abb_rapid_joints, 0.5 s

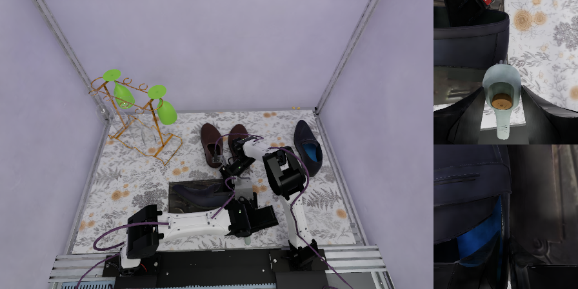R joints 24 133 92 -65 -57 -43, 267 -46 41, -47 71 -53, 61 -17 -77, 9. L joints -80 112 94 -51 -43 -75, 165 -113 130, 72 -13 -69, -2 -99 16, 42. Camera -123 -7 973, 56 -1 -83, -2 -100 0
T_ROB_R: MoveAbsJ [23.7,132.7,92.0,-64.9,-57.4,-42.7], vmax, fine, tool0;
T_ROB_R: g_MoveTo 8.6;
T_ROB_L: MoveAbsJ [-80.5,112.2,94.0,-51.0,-42.6,-74.7], vmax, fine, tool0;
T_ROB_L: g_MoveTo 42.5;

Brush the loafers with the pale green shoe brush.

T_ROB_R: MoveAbsJ [24.2,133.1,92.1,-65.9,-55.7,-42.7], vmax, fine, tool0;
T_ROB_R: g_MoveTo 0.0;
T_ROB_L: MoveAbsJ [-77.6,112.8,89.8,-52.3,-45.1,-76.1], vmax, fine, tool0;
T_ROB_L: g_MoveTo 0.0;
